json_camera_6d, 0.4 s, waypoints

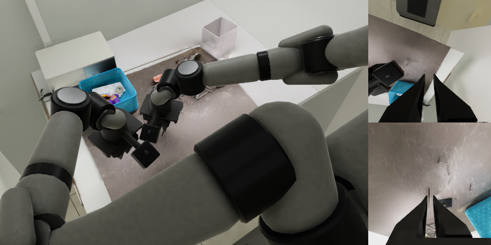R -60 12 965, -1 58 81, -96 -24 16, 12. L -144 69 790, -1 57 82, -65 62 -44, 18. Camera 811, 0 -58 -81
{"right": {"position": [-0.060, 0.012, 0.965], "rotation": [-0.283, 0.779, -0.559, -0.959, -0.235, 0.158], "gripper": 0.012}, "left": {"position": [-0.144, 0.069, 0.790], "rotation": [0.758, 0.538, -0.369, -0.652, 0.620, -0.437], "gripper": 0.018}}

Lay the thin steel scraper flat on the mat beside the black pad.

{"right": {"position": [-0.032, -0.021, 0.919], "rotation": [-0.290, 0.782, -0.552, -0.957, -0.238, 0.166], "gripper": 0.050}, "left": {"position": [-0.144, 0.068, 0.790], "rotation": [0.759, 0.536, -0.369, -0.651, 0.620, -0.439], "gripper": 0.019}}
